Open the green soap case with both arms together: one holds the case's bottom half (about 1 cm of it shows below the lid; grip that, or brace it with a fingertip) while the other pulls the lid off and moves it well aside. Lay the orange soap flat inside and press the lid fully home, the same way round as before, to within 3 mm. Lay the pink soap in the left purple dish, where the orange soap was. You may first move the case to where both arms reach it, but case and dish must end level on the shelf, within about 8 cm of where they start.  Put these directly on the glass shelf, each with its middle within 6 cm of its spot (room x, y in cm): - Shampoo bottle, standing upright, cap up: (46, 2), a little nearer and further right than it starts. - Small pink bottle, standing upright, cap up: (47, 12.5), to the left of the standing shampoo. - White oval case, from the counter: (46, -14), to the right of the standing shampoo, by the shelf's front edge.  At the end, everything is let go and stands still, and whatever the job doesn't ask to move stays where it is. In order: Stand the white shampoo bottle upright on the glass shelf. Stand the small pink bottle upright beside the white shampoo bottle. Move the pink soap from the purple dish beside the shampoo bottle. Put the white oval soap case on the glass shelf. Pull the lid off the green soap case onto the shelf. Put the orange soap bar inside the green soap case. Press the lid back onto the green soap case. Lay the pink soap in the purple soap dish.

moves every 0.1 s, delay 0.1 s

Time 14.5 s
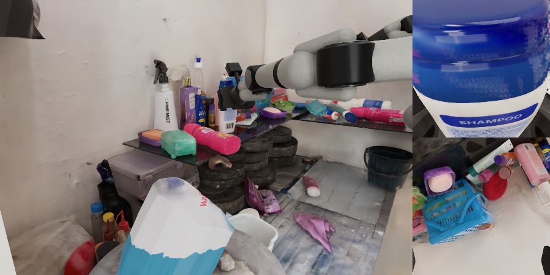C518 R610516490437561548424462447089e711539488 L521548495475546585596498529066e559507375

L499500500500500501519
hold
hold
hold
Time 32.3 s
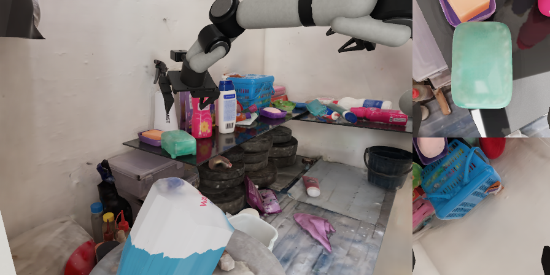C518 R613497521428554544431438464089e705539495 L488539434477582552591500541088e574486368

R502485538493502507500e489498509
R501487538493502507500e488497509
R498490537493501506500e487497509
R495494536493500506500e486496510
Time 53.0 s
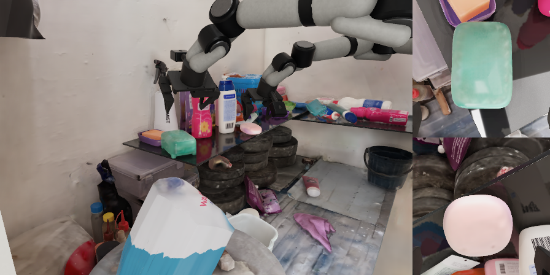C518 R545558484480592532405489472079e644496487 L488539434477582552591500541089e574486368

R522499491490513512500
R521503491490512510500
R520505490490512510500
R516509489489513509500
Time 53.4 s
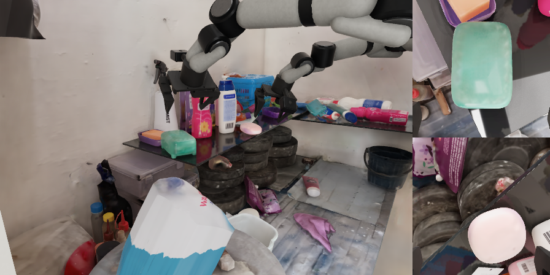C518 R552557478469592524405470491079e653496490 L488539434477582552591500541089e574486368

R514514487488512508500
R509520485486512507500
R506523483485512505500
R499527482485511503500
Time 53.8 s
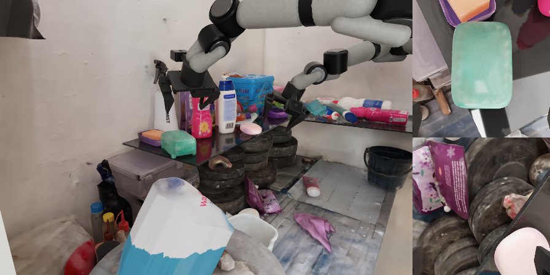C518 R557565472464592512409462514079e656500493 L488539434477582552591500541089e574486368

R492527480485510503500
R493520484490506501500
R493521484490506500511
R489523483488508501511
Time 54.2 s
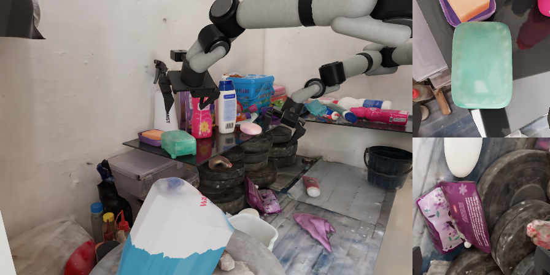C518 R555574466462593502412463530084e651511497 L488539434477582552591500541089e574486368

R491522485489507501507
R492524485489506500500
R489520486489507501500
R490521486489507501500
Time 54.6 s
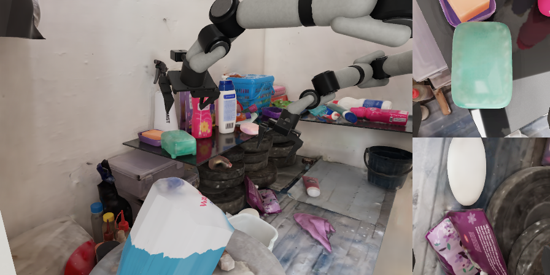C518 R551583460461592492416468543090e647520498 L488539434477582552591500541089e574486368

R496514491493504500500
R495509495495503500500
R494508496495504501500
R494509494494504501500
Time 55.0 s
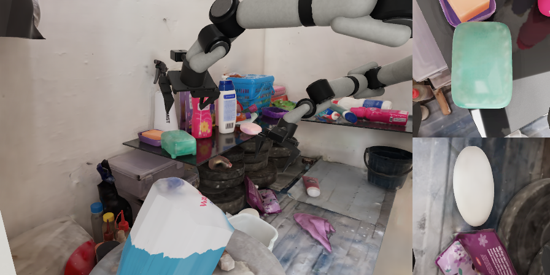C518 R549588457460590485418472550090e644528498 L488539434477582552591500541089e574486368

R496509495495503500500
R495506497496503500500
R496504497497503501500
R496504497497503501500
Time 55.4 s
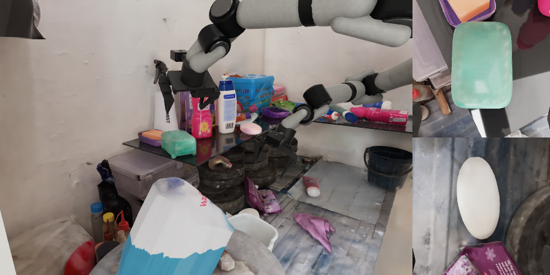C518 R548592454460590482420475554090e643533498 L488539434477582552591500541089e574486368

R497505497497503500500
R496504497497502500500
R497502500
R497499501
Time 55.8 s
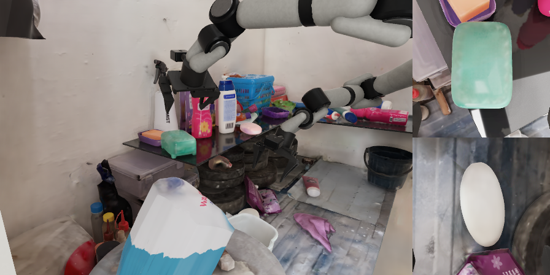C518 R548594453460589480421477556090e643536498 L488539434477582552591500541089e574486368

R497497501
R497498501
R497498501
R498498502
R499498501
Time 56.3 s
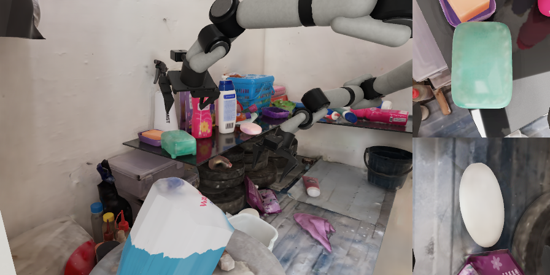C518 R547594453459589480421477557090e643536497 L488539434477582552591500541089e574486368

hold
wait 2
R496515502500498501500
R493529504501496502500
R494537506502496501500
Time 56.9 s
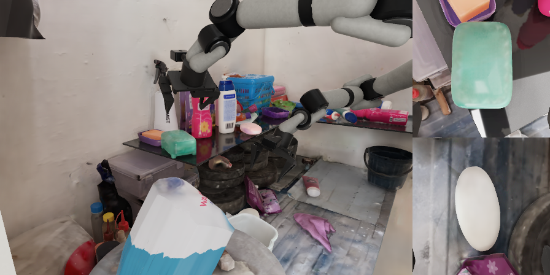C518 R544597455457588479421474555090e642538497 L488539434477582552591500541089e574486368

R497540501501495500500
R494537501501494501500
R496537501501494500500
R497538500501494500500
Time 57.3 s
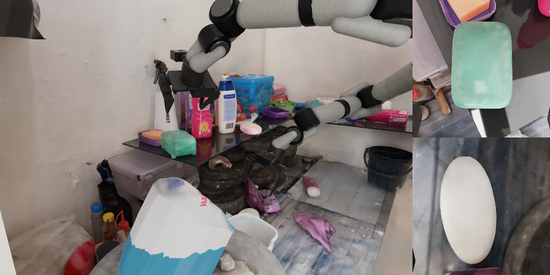C518 R541611458456587478419471550090e641544495 L488539434477582552591500541089e574486368

R495538499501494500500
R496538498501494500500
R497534494501495499500
R497529491500496499500
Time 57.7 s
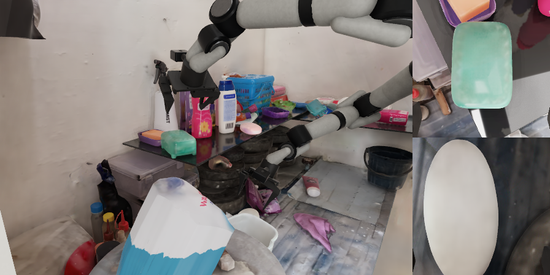C518 R537624459455586477417468546090e639550493 L488539434477582552591500541089e574486368

R498518491500497499500
R499516492
R497516493
R497516492
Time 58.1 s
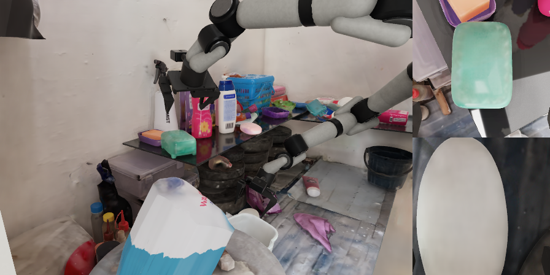C518 R535630458455586477416469545090e636553490 L488539434477582552591500541089e574486368

R499510493
R499507494
R499508496
R499510496
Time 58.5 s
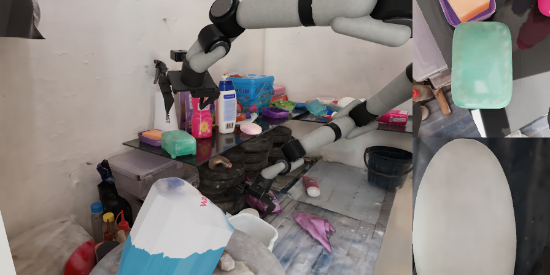C518 R534633456456587476416469544090e634556488 L488539434477582552591500541089e574486368

R499509495
R498508495
R498507495
R499505497
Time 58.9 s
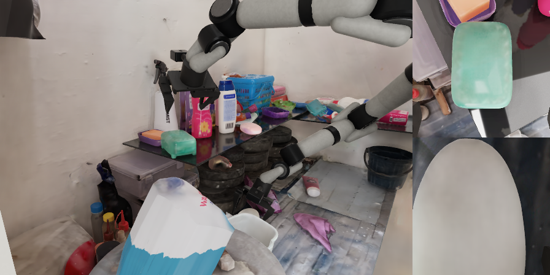C518 R534637455457587476415470544090e633557487 L488539434477582552591500541089e574486368

R500502498
hold
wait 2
R500500499500499500494
R500500499500499500494
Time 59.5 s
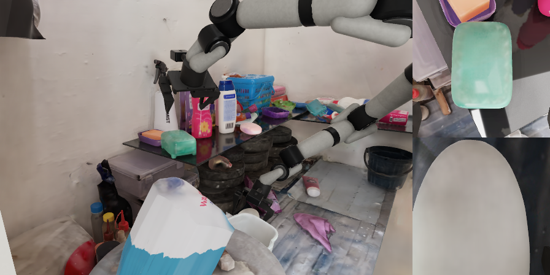C518 R533637455456587476415470543087e633558486 L488539434477582552591500541089e574486368

R500500500500499500488
R500500500500500500488
R500500500500500499488
R500500500500500499488
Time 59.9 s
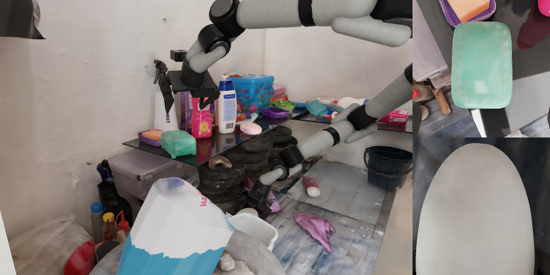C518 R533637455456587476415469543072e633558486 L488539434477582552591500541089e574486368

R500500499500500500488
R501501501500500500494
R500500501500500500494
R504477498500501500494
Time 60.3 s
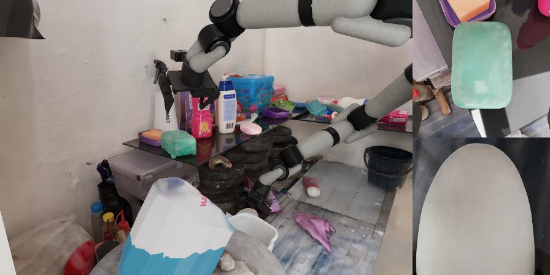C518 R533637454457587475415470543072e633556487 L488539434477582552591500541089e574486368

R507455495500502500504
R509441494501501501500
R512444499
R524452508500502499500
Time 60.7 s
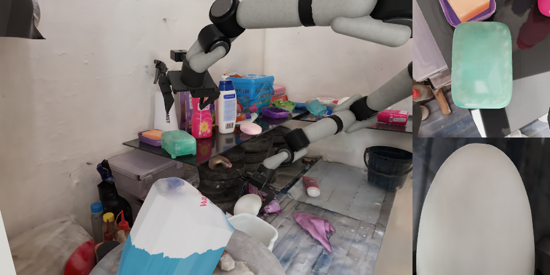C518 R536616451455586476416469545072e638548492 L488539434477582552591500541089e574486368

R532458519501503499500
R536462528501504500500
R535460531501504501500
R535461532501504500500
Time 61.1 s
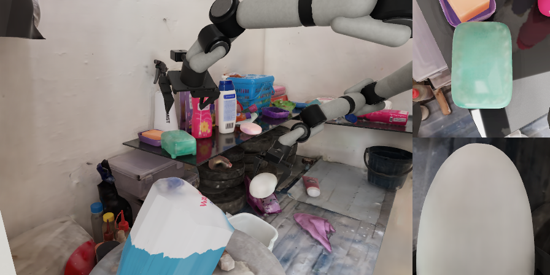C518 R550601458456587477417470547072e649536499 L488539434477582552591500541089e574486368

R533461534501504500500
R530460536501504500500
R528460536500504500500
R524460538500503501500
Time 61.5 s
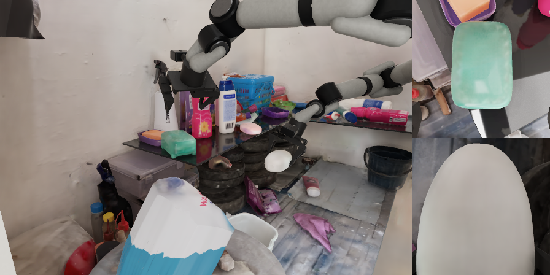C518 R562586471455587480420470552072e666523502 L488539434477582552591500541089e574486368

R523460539501503501500
R522461540501504500500
R520460539500503500500
R517460541500503501500
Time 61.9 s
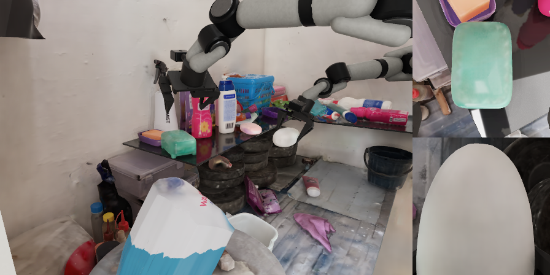C518 R571570486454587481422470555072e679512500 L488539434477582552591500541089e574486368

R515461544501504501500
R504472542501504500500
R492482536
R486489530
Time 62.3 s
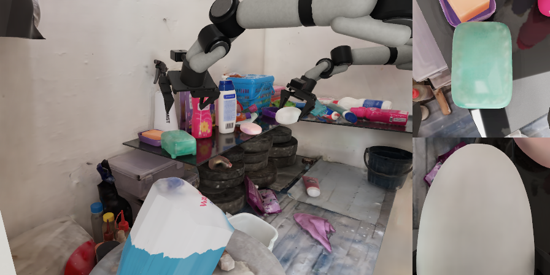C518 R573559504453587485425470559072e684507498 L488539434477582552591500541089e574486368

R479495525
R475500524
R474503520
R481502511
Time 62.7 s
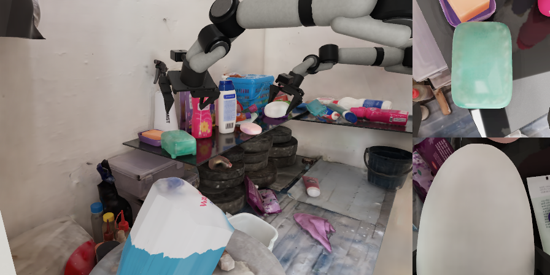C518 R565558515453587485425470559072e677510501 L488539434477582552591500541089e574486368

R486506508
R488510507
R489511507
R492510505
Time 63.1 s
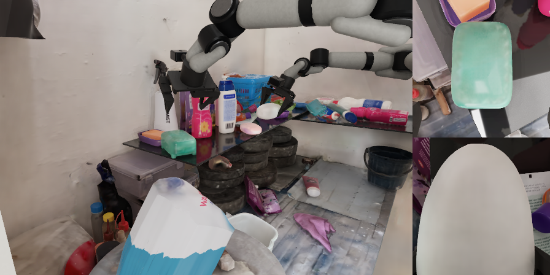C518 R560562519453587485425470559072e671514502 L488539434477582552591500541089e574486368

R493505503
R496504501
R498505499
R499506500
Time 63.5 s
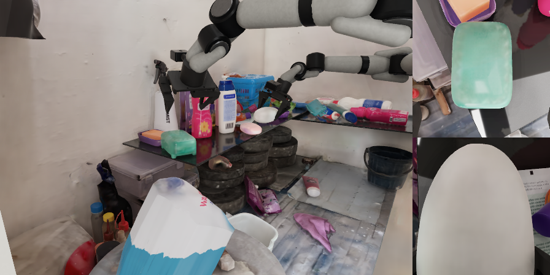C518 R559565519453587484424470558072e670516503 L488539434477582552591500541089e574486368

R499507499
R498507499
R498507499
R498504499
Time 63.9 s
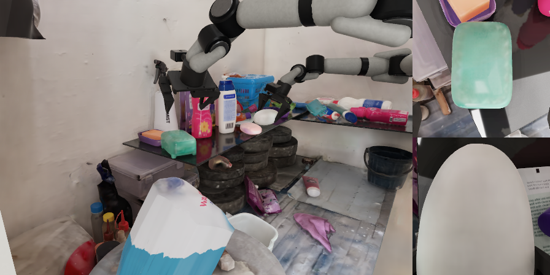C518 R559567519453587484424470558072e670517503 L488539434477582552591500541089e574486368

R499502500
R499502500
hold
hold
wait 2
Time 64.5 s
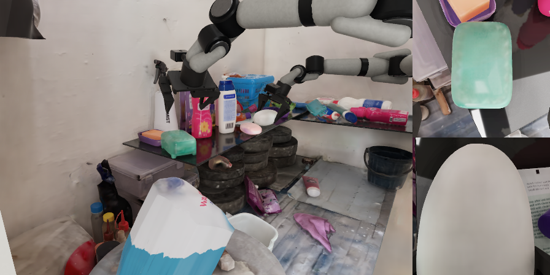C518 R559567519453587484424470558072e669517503 L488539434477582552591500541089e574486368

R500502499
hold
hold
hold
R501501499500500500514
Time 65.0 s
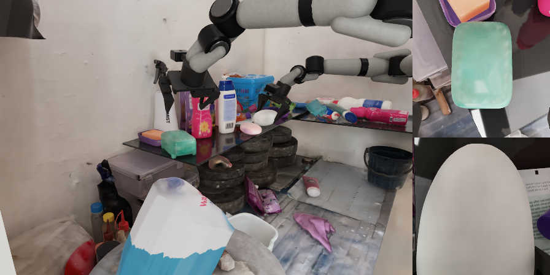C518 R559567519453587484425469558072e669517503 L488539434477582552591500541089e574486368

R501501499500500500514
R501501500500500500510
hold
hold
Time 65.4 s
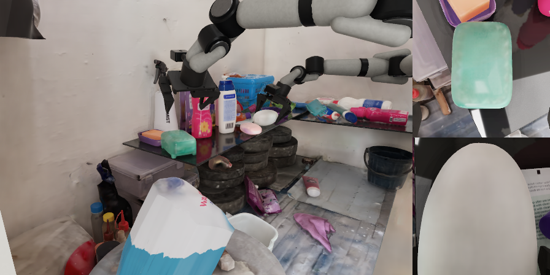C518 R559567519453587484424469558084e670516503 L488539434477582552591500541089e573487369

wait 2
R506486502 L496512507
R513473504 L492524515
R517467507 L491531519
R512470500505497500500 L493532520
R506475491510492500500 L491530520
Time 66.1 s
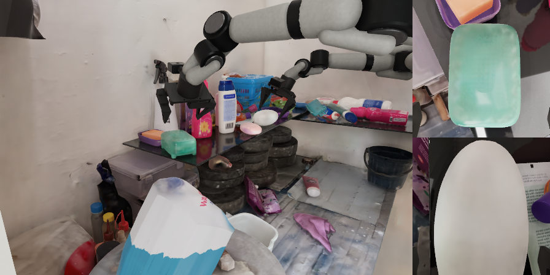C518 R563559520453587485424468557084e673513502 L485549440477583551591500541089e570491373

R503484489509492499500 L493522514
R499494486510492498500 L496520511
R497502482513490497500 L495518508
R494503475514487498500 L495519509
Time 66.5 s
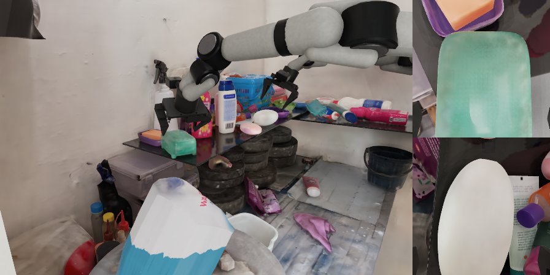C518 R563555515455589494418461541084e675509500 L482557444477582551591500541089e566496377

R491498474515486499500 L497523508
R491499476515487499500 L498514506
R491500476515488499500 L499503504
R491500476515488498500 L498497502
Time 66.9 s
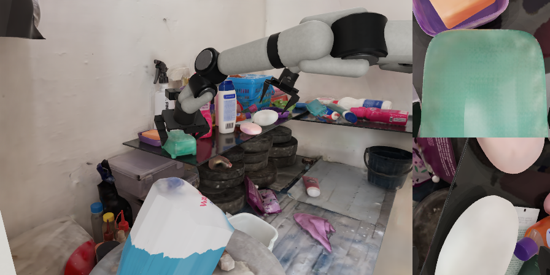C518 R560555506456590505412456516084e672507500 L482565446478583551591500541089e565498379

R491499476515487499500 L498496502
R490499476515487499500 L498497502
R492500476515487498500 L499497502
R492500475515487498506 L499498501
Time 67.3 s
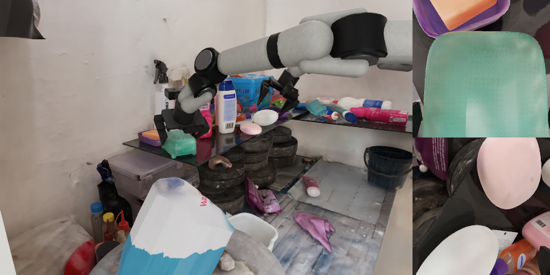C518 R555555497455588517411456490084e668506499 L482564446477583551591500541089e565498379

R492499476515488498506
R492500476515488498500
R491500476516487498500
R492500476516487499500
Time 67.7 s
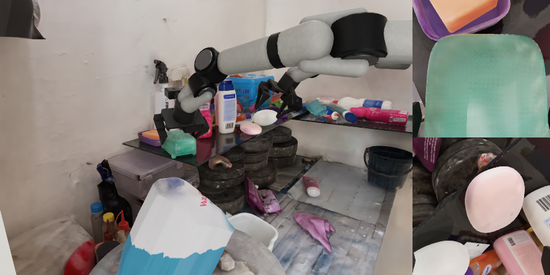C518 R552555487452584527414462466089e664504497 L482564446477583551591500541089e565498379

R492500476516488499500
R492500476515488498500
R491500476515488498500
R491499477516488499500
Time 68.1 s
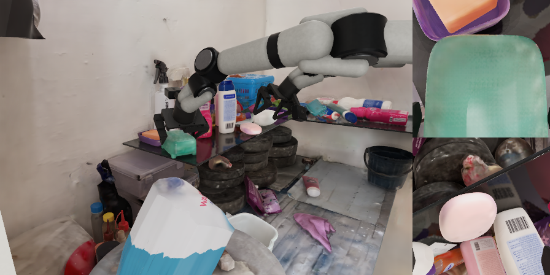C518 R548555478447577535422472444089e658502495 L482564446477583552591500541089e565498379

R492500477516488498500
R496500486510493499500
R496499488508494499500
R496500490510494499500
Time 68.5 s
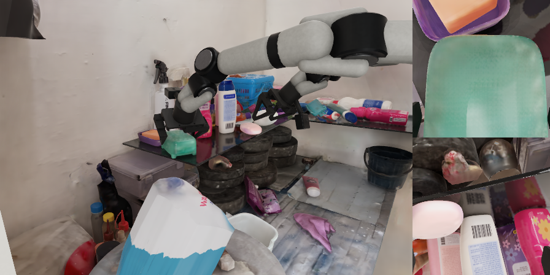C518 R545555471443572540430483431089e653500493 L482564446477582552591500541089e565498379

R495500488510494499500
R497500493506497499500
R497500497506498499500
R497500498506498499500
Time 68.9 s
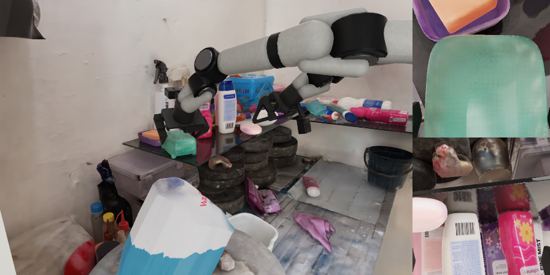C518 R544555466440568542436490424089e650499491 L482564446477582552591500541089e565498379

R497500495506497499500
R498499497506497500500
R498500498505498500500
R498501497505498499500
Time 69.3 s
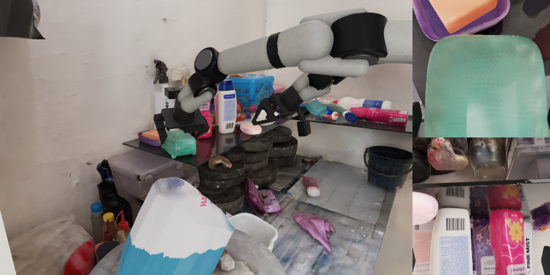C518 R543555464438566543440495420089e648499490 L482564446477582552591500541089e565498379

R498500496505498499500
R499500500503500500500
R500500503
R500500504
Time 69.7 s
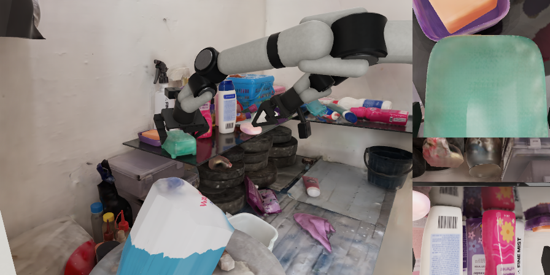C518 R542555462437565543442498419089e647498489 L482564446477582552591500541089e565498379

R500500504
R500500504
R500500504
R500500503
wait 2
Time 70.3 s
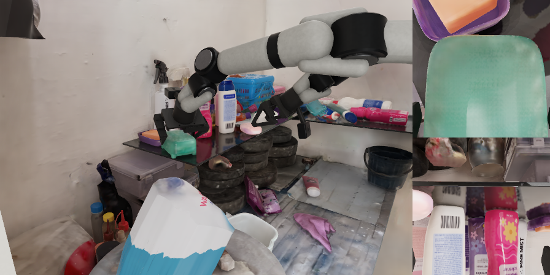C518 R542555462438565544441499419089e647498489 L482564446477582552591500541089e565498379

hold
L500500500500499500472
L500500500500499500472
L500500500499500500484
